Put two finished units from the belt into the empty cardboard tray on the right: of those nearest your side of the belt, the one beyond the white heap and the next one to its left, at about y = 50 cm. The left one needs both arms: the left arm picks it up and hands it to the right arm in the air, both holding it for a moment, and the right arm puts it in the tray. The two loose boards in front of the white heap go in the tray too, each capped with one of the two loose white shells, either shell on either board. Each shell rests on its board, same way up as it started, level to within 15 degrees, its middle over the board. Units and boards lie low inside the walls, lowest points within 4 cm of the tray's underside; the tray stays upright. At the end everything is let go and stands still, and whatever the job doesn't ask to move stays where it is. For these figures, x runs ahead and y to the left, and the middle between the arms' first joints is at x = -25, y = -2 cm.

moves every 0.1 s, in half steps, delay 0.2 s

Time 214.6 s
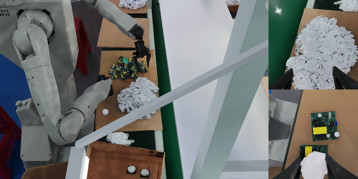C546 R455844564490590543597500524037e420772443 L516806585513562422401500483062e429756700

R500466500500500500494
R500430500500500500504
R502442502
R508478496
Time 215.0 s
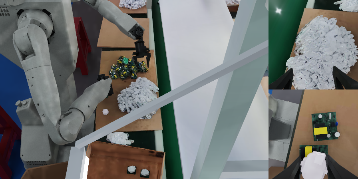C546 R454841565489590543597501524037e420772443 L516806585513562422401500483062e429756700

R506502492
R500502494
R498502496
R498502496
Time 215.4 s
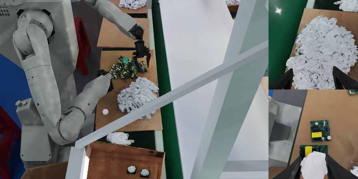C546 R455834566490589544597499525037e421770442 L516806585513562422401500483062e429756700

hold
hold
hold
hold
hold
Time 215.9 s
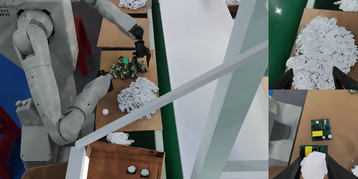C546 R455835565490589544597499525037e421770441 L516806585513562422401500483062e429756700

R504478480500504500500
R508456458
R517438432500506498500
R517436420498508500500
R519450422498508498500
R513468428500506500500
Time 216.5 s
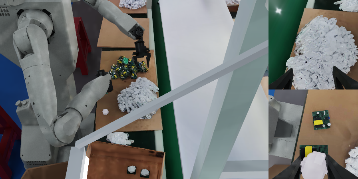C546 R456826556491589544598500521037e418763434 L516806585513562422401500483062e429756700

R511482430500506500500
R513490428498506500500
R513498426498506500500
R513500428500506500500
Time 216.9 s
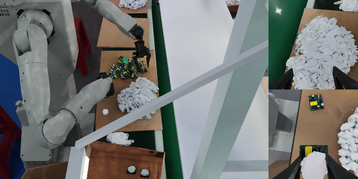C546 R460820542493589544599500516037e413751424 L516806585513562422401500483062e429756700

R513502426498506500500
R513502424498506500500
R517500426500506498500
R517502424498506498500
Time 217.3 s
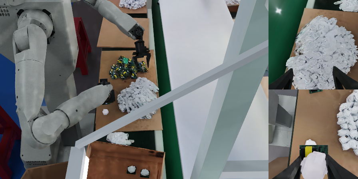C546 R462819529494589545599500513038e407741417 L516806585513562422401500483062e429756700

R515502424498506500500
R513500426498506500500
R517500426498506500500
R515502426498506500500
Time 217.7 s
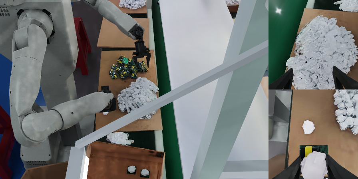C546 R465819515496589545600500509038e402730412 L516806585513562422401500483062e429756700

R517500426500506500500
R515500426500506500500
R517500424498506498500
R517500426498506498500
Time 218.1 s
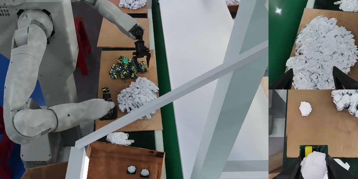C546 R467819501497589545600500505038e399721410 L516806585513562422401500483062e429756700

R515500428498506500500
R517500426498506500500
R517498426500506500500
R515498426500506500500
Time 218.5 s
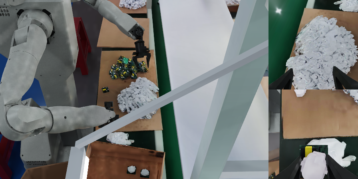C546 R470819487500590545600500501038e395714408 L516806585513562422401500483062e429756700

R515500426498506500500
R515500428498506500500
R515500430500506500500
R513500428500506500500
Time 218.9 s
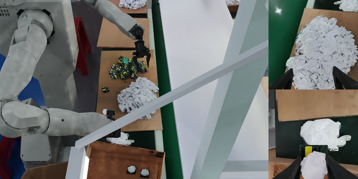C546 R473819472502590544600500497038e393708407 L516806585513562422401500483062e429756700

R515500426500506500500
R515498428500506500500
R515502428498506498500
R515504430498506498500
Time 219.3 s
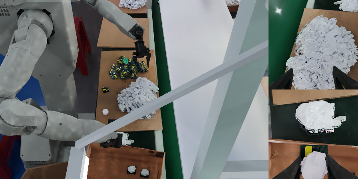C546 R476819458503589545600500493038e392705407 L516806585513562422401500483062e429756700

R515516432500506500500
R515528436
R511546450500504500500
R508560472
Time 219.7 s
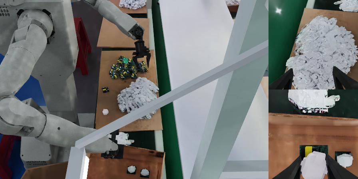C546 R478821443505590544599500488038e392705407 L516806585513562422401500483062e429756700

R502564492
R502558502
R504546504
R504526502
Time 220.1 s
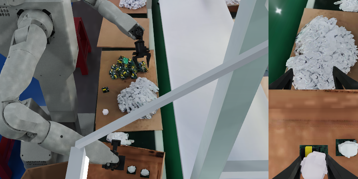C546 R479831437506590544599500487038e394711407 L516806585513562422401500483062e429756700

R502522504
R502524504
R502526502
R500522506
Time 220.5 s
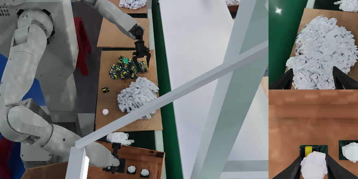C546 R480837436506590544599500486038e395716408 L516806585513562422401500483062e429756700

R500518506e496524504
R502516504e494524504
R496524502e496524504
R484534504
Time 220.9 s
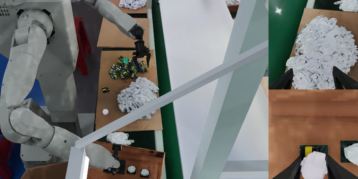C546 R481839437507590544599499487038e396719409 L516806585513562422401500483062e429756700

R480528508500500504519
R492510508500500502519
R504498502500500500513
R506498502
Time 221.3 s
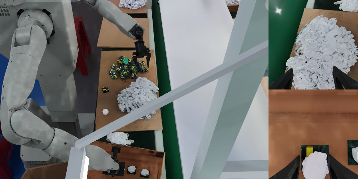C546 R479844437505590544599501486048e395722409 L516806585513562422401500483062e429756700

R506498502
R504498502
R504498502
hold
hold
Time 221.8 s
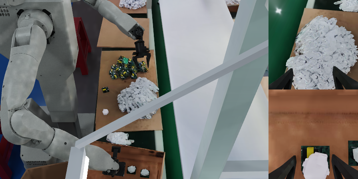C546 R479844437506590544599501486055e395722409 L516806585513562422401500483062e429756700

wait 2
R500470500
R500438500
R498404508500498498500
R500384508498496498500
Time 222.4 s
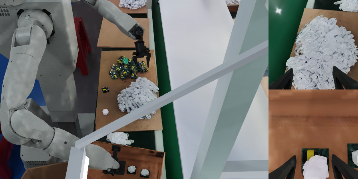C546 R479841439505589545599501487055e395719409 L516806585513562422401500483062e429756700

R492408532498494500506
R487438556500492500506
R481470570500490500500
R479488576502488500500
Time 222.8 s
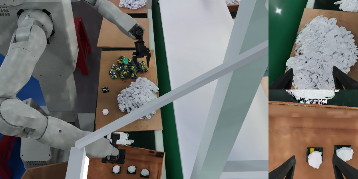C546 R479822442505590543599500490059e393705407 L516806585513562422401500483062e429756700

R483498570500488500500
R485500568500490500500
R485502574502490500500
R483502576502488500500
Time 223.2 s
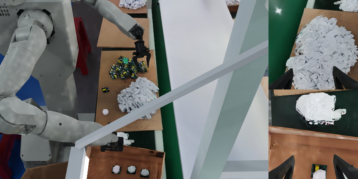C546 R475819456501590544600500497060e393704407 L516806585513562422401500483062e429756700

R483502574502488500500
R485502576502490500500
R483504574500490500500
R483506574502488500500
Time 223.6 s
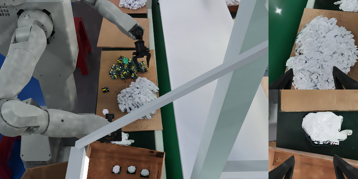C546 R472819470498590544600500505060e394708407 L516806585513562422401500483062e429756700

R485506576502488500500
R487508576502490500500
R485508576502490500500
R485510576502488500500
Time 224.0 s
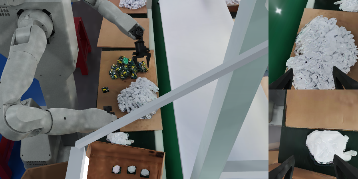C546 R469821484495590543599500512060e395715408 L516806585513562422401500483062e429756700

R485512576502488500500
R485514578502490500500
R483516576502490502500e506574522
R485514576502488502500e506578526
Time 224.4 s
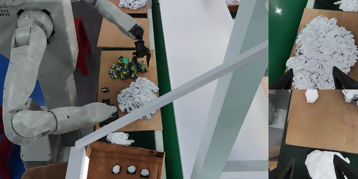C546 R467823497492590543598500519060e398725410 L516806585513562422401500483062e429756700

R479522578504490500500
R469528582504490504500
R481514550502494502500
R494512542502496500500
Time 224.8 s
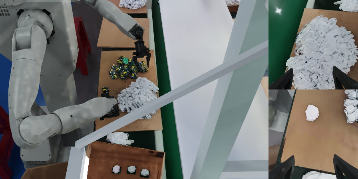C546 R465826511489590542596500527060e400738415 L516806585513562422401500483062e429756700

R496514538500494498500
R494516540
R492510534
R496512520502498500500
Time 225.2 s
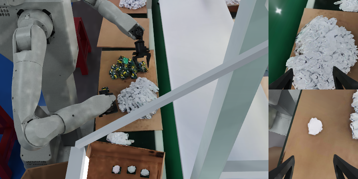C546 R462829519487590542595500530060e401746418 L516806585513562422401500483062e429756700

R496516514
R496518514
R496514516
R494512516500498502500
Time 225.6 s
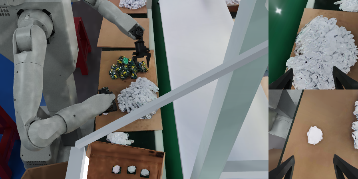C546 R461831523486590542595500532060e402750421 L516806585513562422401500483062e429756700

R496514512
R498512512
R498512510
R498508506
